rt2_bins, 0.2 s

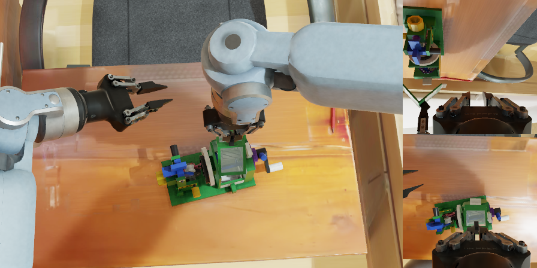R 386 -67 189, -3 0 -100, 2 -100 0, 8. L 471 42 192, 33 -76 -57, 94 33 10, 24. Camera 102 -2 1099, 31 -2 -95, -5 -100 0

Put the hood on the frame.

0 119 129 124 128 131 130 255 128 128 128 128 128 128 196
